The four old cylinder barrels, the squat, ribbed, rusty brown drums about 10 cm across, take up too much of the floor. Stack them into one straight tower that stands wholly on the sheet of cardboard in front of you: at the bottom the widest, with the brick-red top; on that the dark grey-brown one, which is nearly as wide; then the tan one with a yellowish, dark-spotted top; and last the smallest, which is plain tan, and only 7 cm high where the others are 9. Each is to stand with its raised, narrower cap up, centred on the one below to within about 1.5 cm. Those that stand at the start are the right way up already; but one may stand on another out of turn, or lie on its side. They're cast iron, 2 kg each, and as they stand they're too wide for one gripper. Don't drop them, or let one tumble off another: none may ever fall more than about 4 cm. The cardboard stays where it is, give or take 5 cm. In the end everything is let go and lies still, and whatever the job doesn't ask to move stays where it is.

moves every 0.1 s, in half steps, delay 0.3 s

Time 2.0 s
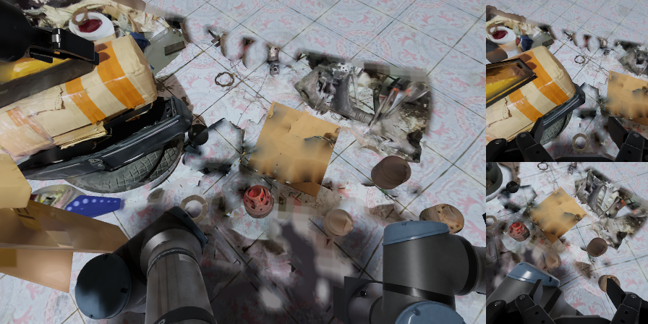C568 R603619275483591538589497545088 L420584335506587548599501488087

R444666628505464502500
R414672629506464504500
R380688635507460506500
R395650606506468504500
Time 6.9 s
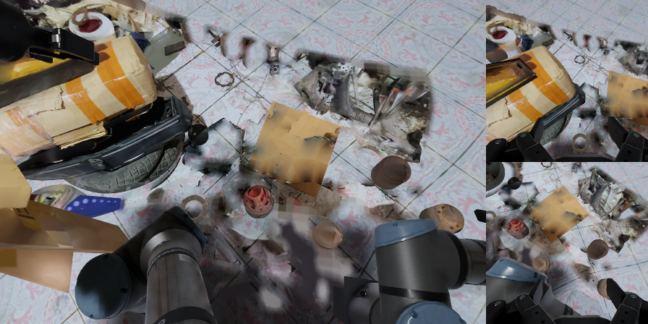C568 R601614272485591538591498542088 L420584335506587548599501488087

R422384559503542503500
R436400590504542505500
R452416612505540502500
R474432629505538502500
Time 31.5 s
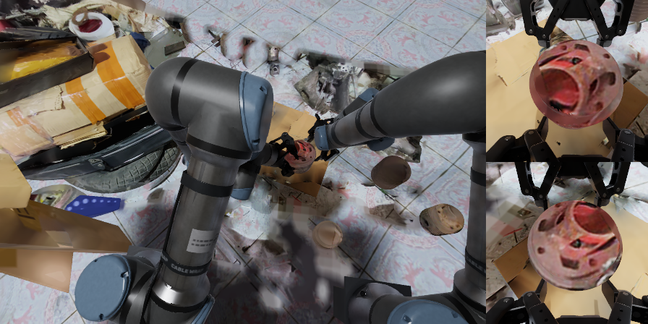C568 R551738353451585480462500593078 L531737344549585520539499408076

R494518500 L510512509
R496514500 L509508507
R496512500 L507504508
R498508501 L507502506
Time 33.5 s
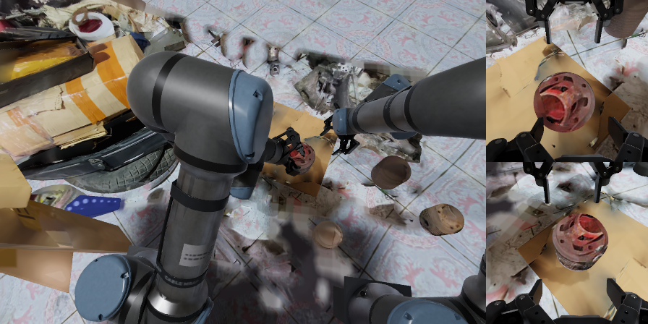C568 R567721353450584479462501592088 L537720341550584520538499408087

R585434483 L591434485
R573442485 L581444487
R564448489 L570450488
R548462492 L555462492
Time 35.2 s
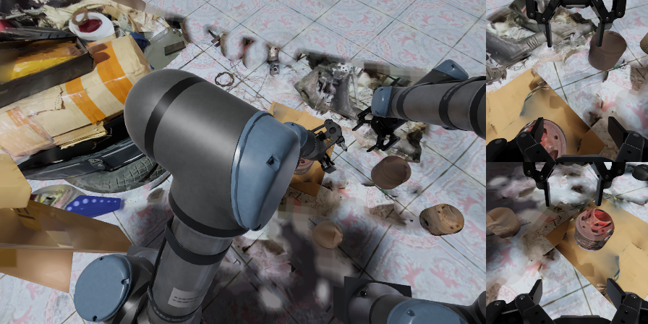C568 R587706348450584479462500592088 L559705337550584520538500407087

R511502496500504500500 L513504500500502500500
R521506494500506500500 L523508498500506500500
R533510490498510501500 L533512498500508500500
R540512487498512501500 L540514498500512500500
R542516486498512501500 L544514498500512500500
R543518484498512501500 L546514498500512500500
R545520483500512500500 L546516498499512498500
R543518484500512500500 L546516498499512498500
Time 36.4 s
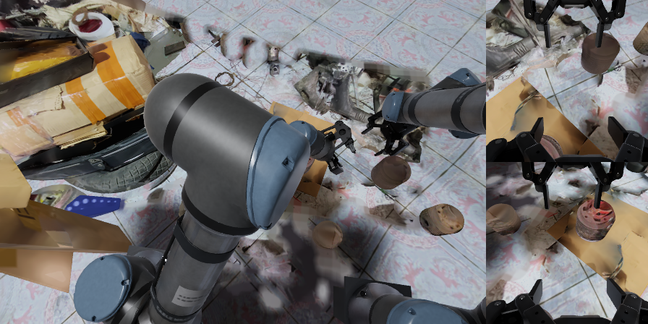C568 R596709346448584483470500595088 L569709337553584516530499405087

R545520483498514501500 L546516498500514500500
R545520483500514500500 L546516498499514498500
R545520483500512500500 L546516498499512498500
R543518484500512500500 L546514498501512497500
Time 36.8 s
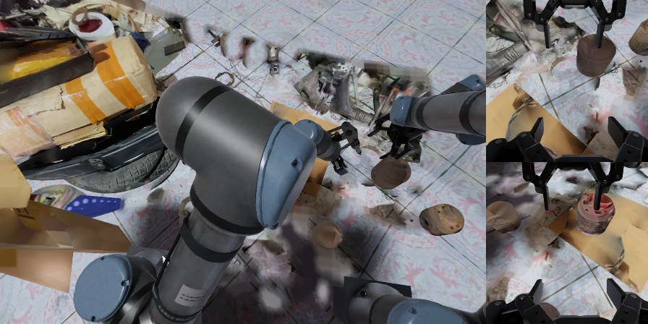C568 R601710344447583486474500597088 L573711336553584513525499403087

R543518484498512501500 L546516498502512499500
R543518484498512501500 L546516498502512499500
R545518483499512503500 L546516498500512500500
R545518483499514503500 L546516498500512500500
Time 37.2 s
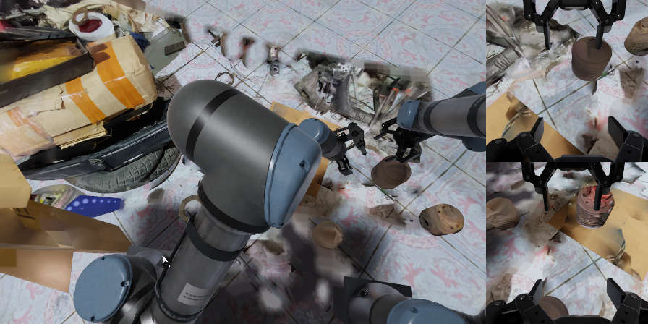C568 R607712342446583489480500598088 L579713336555583510519499402087

R545518483501514502500 L548516497500512500500
R546518485500514500500 L547516495500514500500
R545520483500514500500 L547516495499514498500
R543520484498512501500 L545516496499512498500
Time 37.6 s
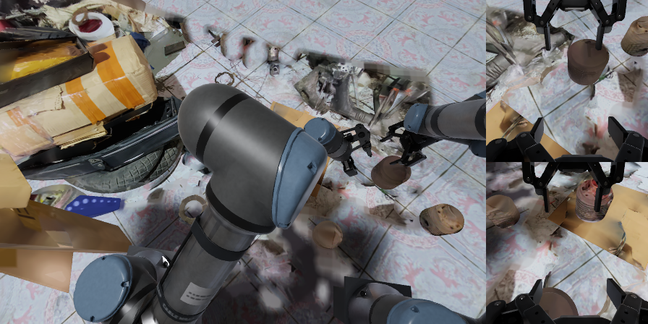C568 R612714340445583492485500599088 L585715336555583508515499401087

R543520484498512501500 L546516498499512498500
R543518484499512503500 L546516498500512500500
R546518485501512502500 L546516498500512500500
R546518485501514502500 L546516498500512500500
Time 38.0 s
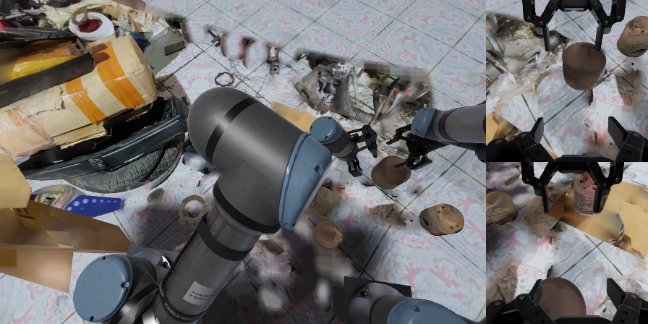C568 R617716339445583494490500599088 L589716335556583505510499400087

R546518485500514500500 L546516498500514500500
R546518485500514500500 L546516498500514500500
R546518485498512501500 L545516496499514498500
R544518486498512501500 L545514496501512497500
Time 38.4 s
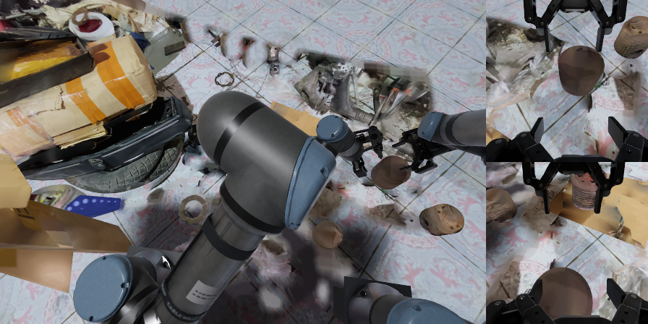C568 R622718337444583498496500600088 L595719335556583502504499400087

R534514489498510501500 L535512497499508498500
R532514488500510500500 L533510498500508500500
R530514489500508500500 L531510497500508500500
R530514489501508502500 L531510497500508500500
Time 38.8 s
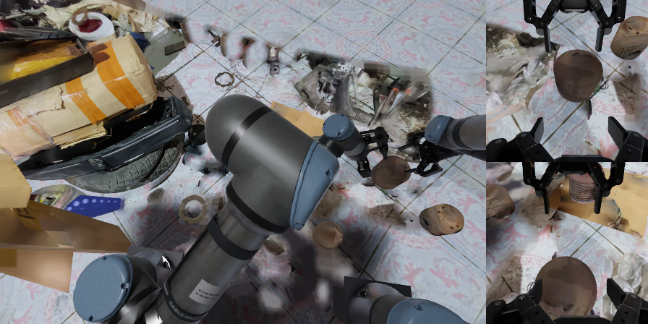C568 R628720335444583500501500600088 L601721335557582498499499400087

R528512489501508502500 L529510498500508500500
R529512491501508502500 L529510498500508500500
R527510492500508500500 L527508498500508500500
R525510493500506500500 L525508497500506500500
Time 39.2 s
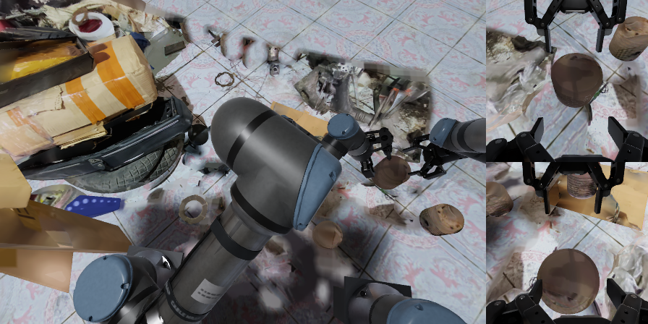C568 R631721334443582502504500600088 L604722335557582497496499400087

R521510494498506501500 L523508498500506500500
R519510493 L521506499
R517510494498506501500 L519506499500506500500
R517508494 L516506498
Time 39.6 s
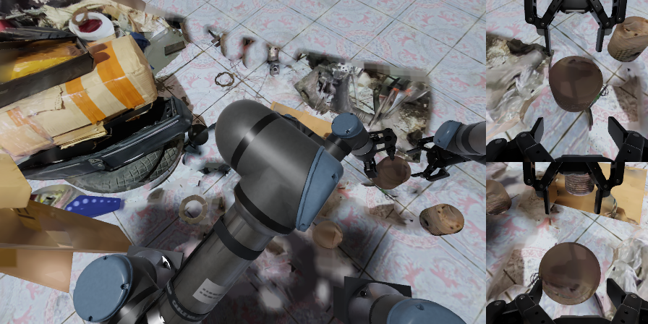C568 R634722333443582504507500600088 L607723335557582495493499400087

R515508494 L515504499
R513506495 L515504499
R511506496500504500500 L513504500500504500500
R511506496 L512504498
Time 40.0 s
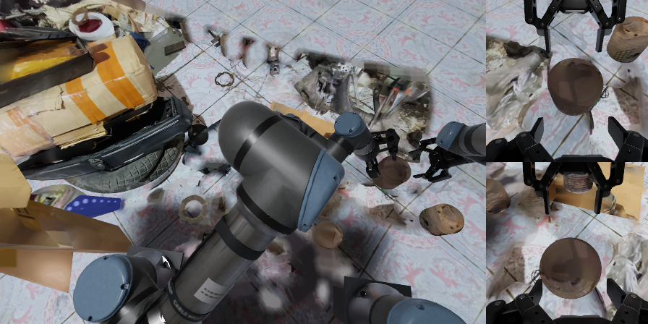C568 R636723332443582505509500600088 L609724334557582494491499400087

R509506496 L510504498
R509506496 L510502498
R509506495 L508502499
R509506496500504500500 L508502499500502500500
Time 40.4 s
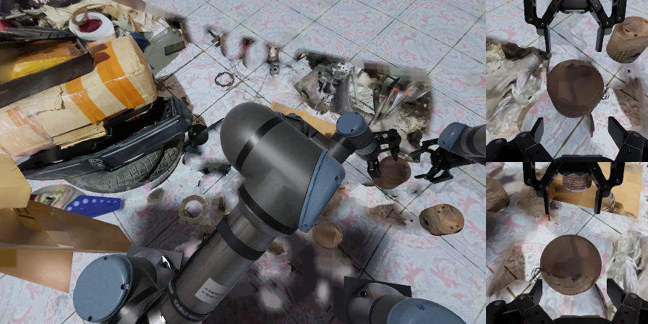C568 R637723332443582506510500599088 L611724334556582493489499401087

R509506496 L508502499
R509506496 L510502498
R507506497 L510502498500502500500
R507506495 L510502498
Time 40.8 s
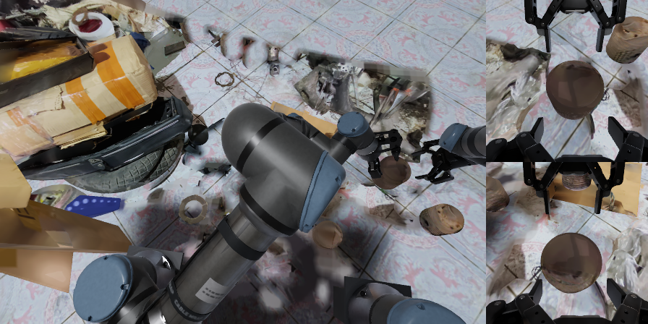C568 R638724331444582506511500599088 L611724334556582493489499401087

R507506495 L510502498500504500500
R507504497498502501500 L508502499
R507504497 L506502500
R506504498 L504502500
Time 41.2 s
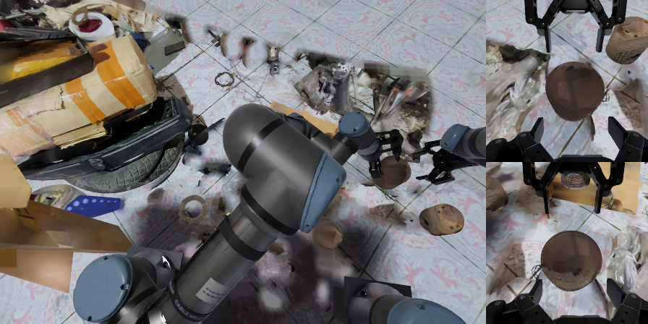C568 R639724331444582507512500599088 L612725334556582492488499401087

R503504497
R501504497
hold
hold
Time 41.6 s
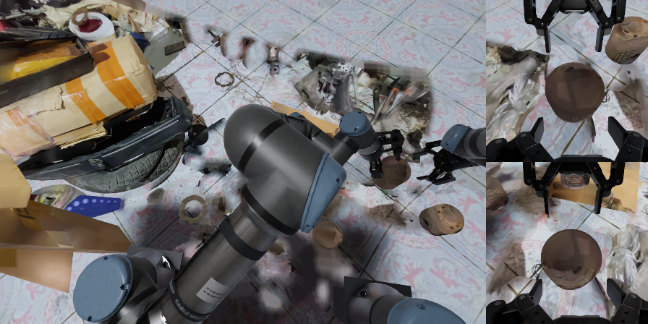C568 R640724331444582507512500599088 L613725334556582492487499401087

hold
hold
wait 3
R502510499 L501510497
R502522499 L505522496
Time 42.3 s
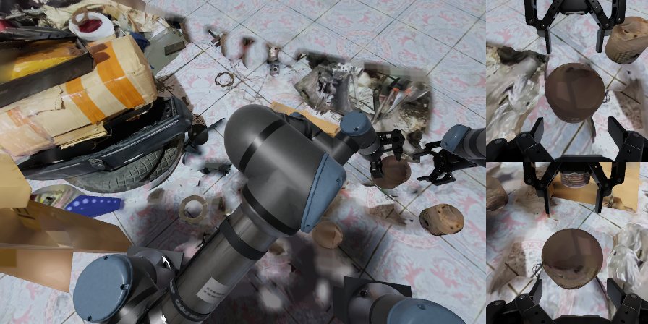C568 R640725331443582506513501599088 L613725334556582492487499401087

R504534499 L507534495
R504542499 L509542496
R503546497 L511544496
R503546497 L511546496
R501546497502500499486 L509546496502500499487
R499548498502500499486 L508548499502500499487
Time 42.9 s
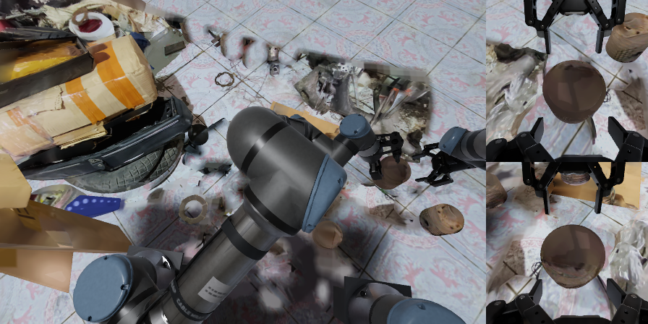C568 R640729330443582506513501599088 L614729334556582492487499401087

R498548501502500499486 L506548500502500499487
R498548501 L506548500
R496548501501500502492 L506548500
R496546501 L506546500
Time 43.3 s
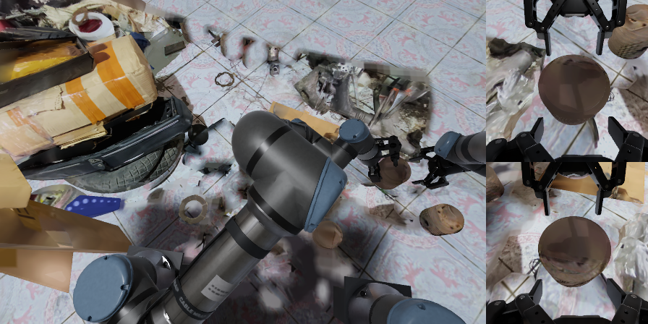C568 R640735330444582507513501599082 L615735333556582492487499401078

R496542501 L506542500
R496532501 L504532500
R496530501 L504530500
R496528501 L504528500
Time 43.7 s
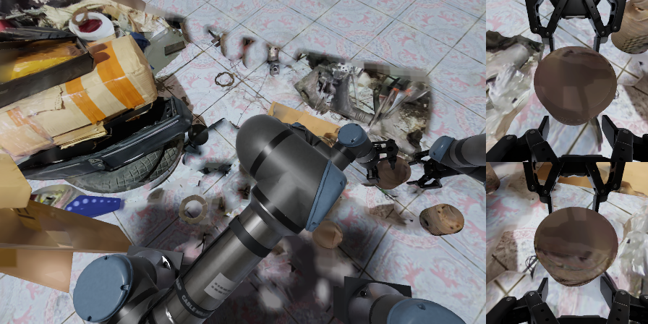C568 R640740330443582507513501599074 L616740333556582492487500401074

R496524501 L504526500
R495516504 L506516500
R495508504 L506506500
R495500504 L506496500
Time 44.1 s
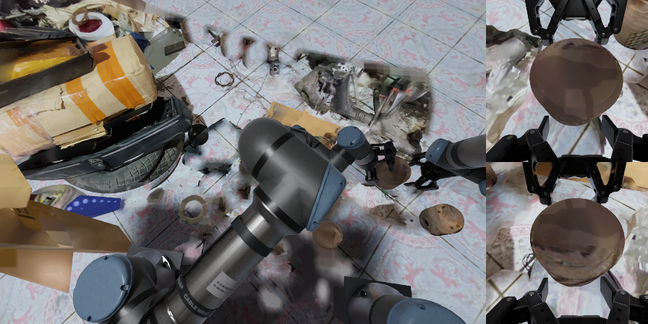C568 R640744330443582507513501599074 L616744333556582492487500401074

R495494504 L506490500
R493490505 L508486499
R493488503 L509482501
R493486505 L511478502
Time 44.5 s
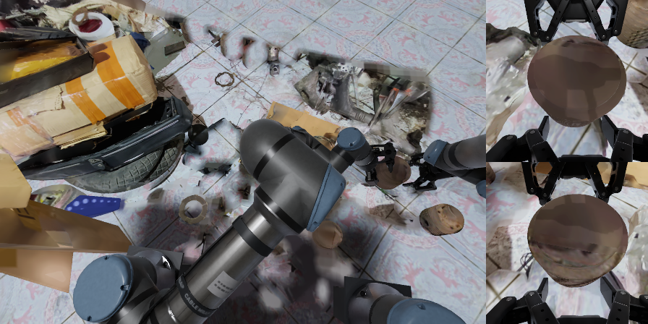C568 R639745330443582507513501599074 L617745333556582492487500401074

R493484505 L511476502
R493484505 L511474502
R493484505 L513472501
R495480504 L511470502
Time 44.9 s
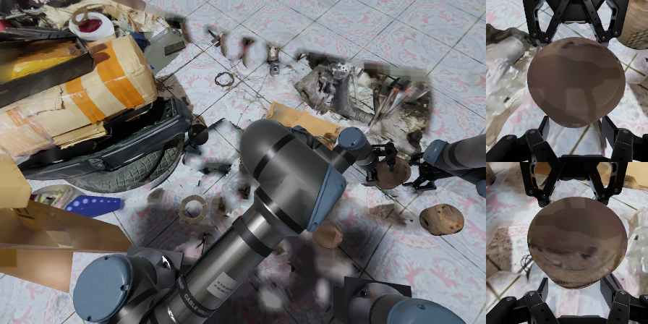C568 R639744330443582507513501599074 L617744333556582492487499401074

R495478504 L511468502
R495478504 L511468502
R495478504 L510468503
R493482503 L509472501
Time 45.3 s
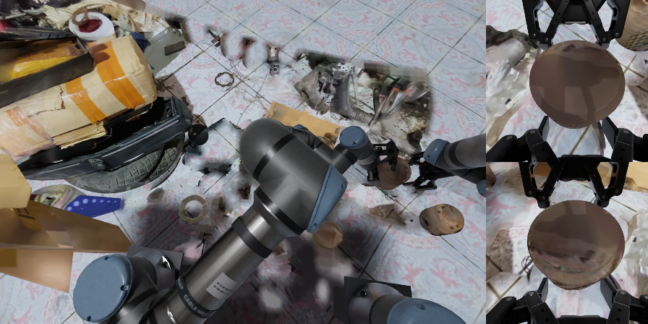C568 R639743330443582507513501599074 L617743333556583492487499401074

R493486503 L509476501
R493490503 L509480501
R493492503 L509482501
R493494503 L509484501
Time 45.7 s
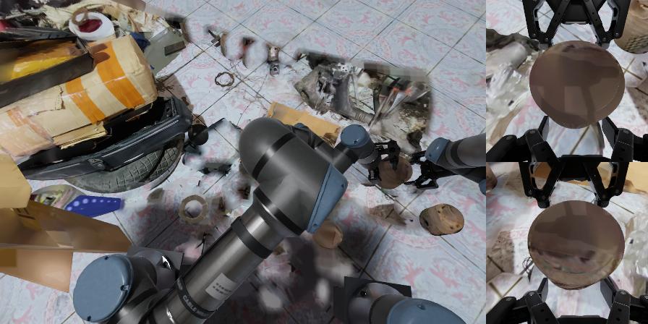C568 R639741330443582507513501599074 L617741333556583492487499401074

R494494502 L509484501
R494494502 L509484501
R495494504 L510484503
R493490503 L511478500
R489484504 L513472500
R485476506 L509462501
R481470505 L505456502
R467464508500498500500 L491450504500498496500
R456460512501496502500 L479446506
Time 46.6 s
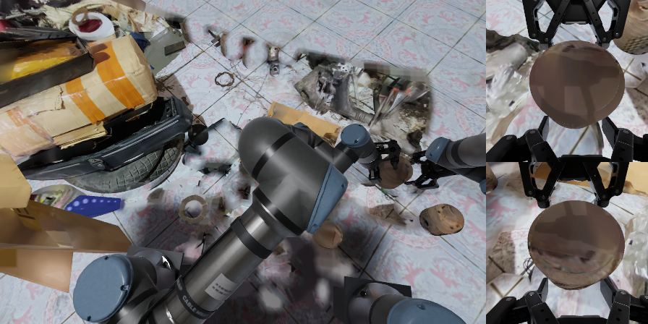C568 R639740330443582507513501599075 L617740333555583492487499401074

R449462513501494502500 L471448507500496496500
R445464514501492502500 L469450508500494496500
R446468516501492502500 L469454508500494496500
R446470516501492502500 L469456508500494496500
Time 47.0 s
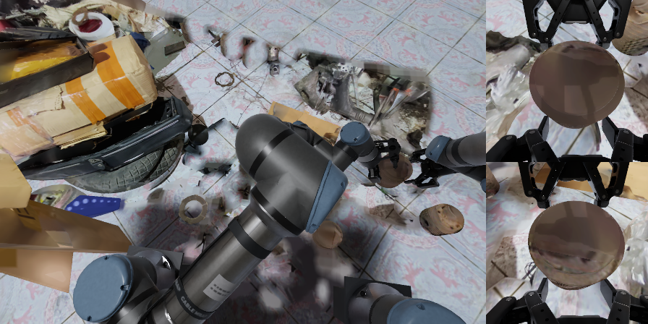C568 R636737331444583506512501599075 L614736333555583492488499401074

R446472516501492502500 L467458508502494495500
R445472514501492502500 L467460508503494497500
R445472514501492502500 L467460510503494497500
R446472516501494502500 L469460509503496497500
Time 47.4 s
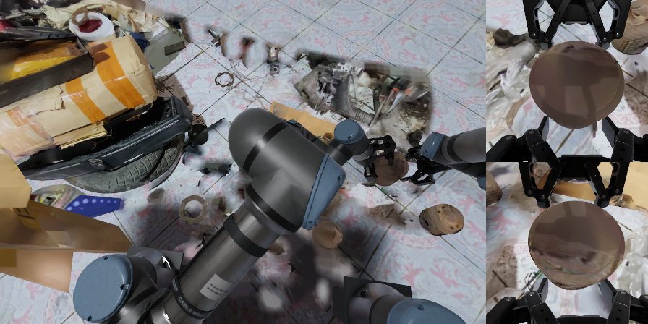C568 R630734332444583504509501600075 L609733334556583494491498400074

R446472516501492502500 L469462509503494497500
R446474516501492504500 L469462509502494495500
R446474516501492504500 L467462510502494495500
R445472514501492504500 L467462508500494496500
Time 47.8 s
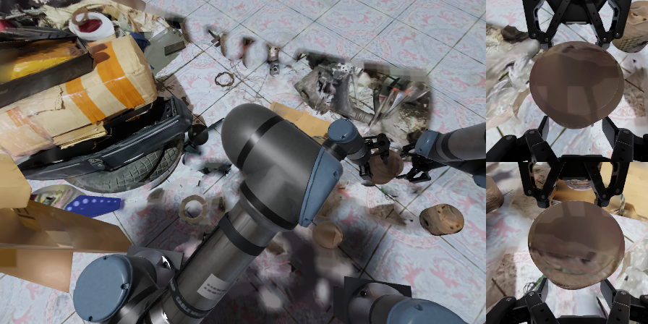C568 R625731333444583503506501600075 L604731335556583495494499400074

R444472515501492504500 L467460508501492497500
R445472514501490502500 L467460508501492497500
R444472515501490502500 L467462508501492497500
R445472514501490502500 L467462510503492497500
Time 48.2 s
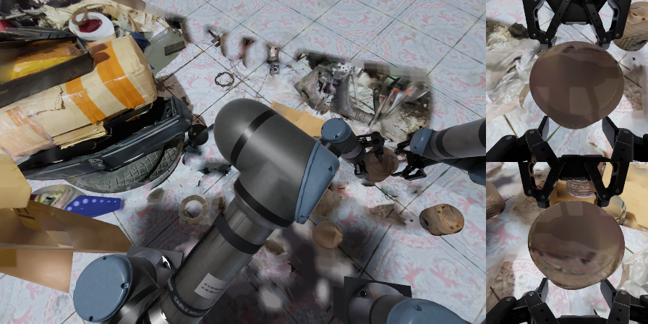C568 R620729335444583501503501600075 L599728336556583497497499400074

R445474514501490502500 L467462510503492497500
R445474514501490502500 L467462508502492495500
R445474514501490502500 L467462508502492495500
R445474514501490502500 L467462508502492495500
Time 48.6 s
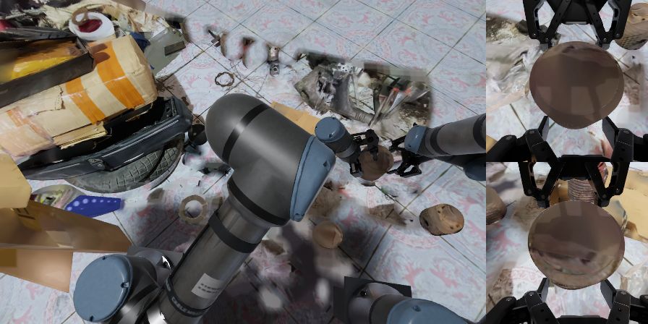C568 R615726336444583499499501600075 L593726336556583499501498400074

R445474514501490502500 L467462510503492497500
R445472514501490502500 L467462510503492497500
R445472514501490502500 L467462510503492497500
R447474513499490503500 L469462509503492497500
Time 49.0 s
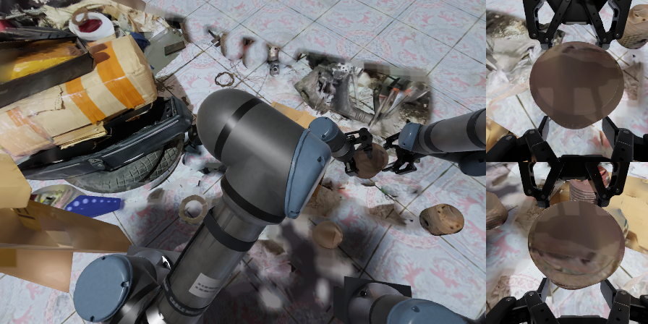C568 R609724338444583497496501600075 L588723337556583502505498400074

R447474512500490504500 L469464509503492497500
R447476512500490504500 L469464509503492497500
R445476512501490504500 L467464510503492497500
R445474514501490504500 L466464511503492497500
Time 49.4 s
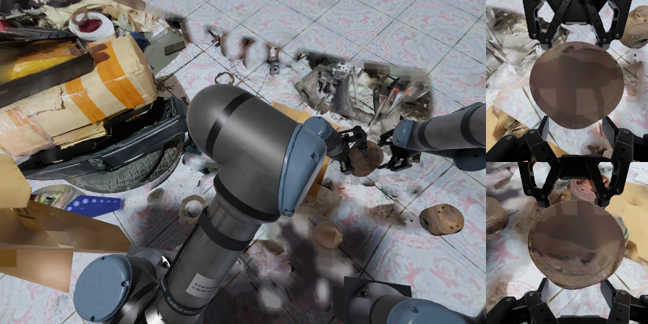C568 R604721339444583495492501600075 L583721338556583504509499400074

R445474514501488502500 L466464511503490497500
R445474512501488502500 L466466511502490495500
R445476512501488502500 L466466511503490497500
R445476512501490502500 L467466510503492497500
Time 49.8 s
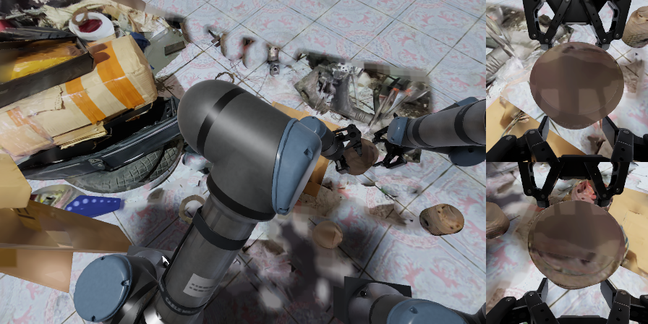C568 R599719341444583493488501599075 L578718338555583506513499401075

R445478512501490502500 L466468511501492497500
R445480512499490503500 L466470511501492497500
R443482513499490503500 L464472512503492497500
R443482513499490503500 L464472512503492497500
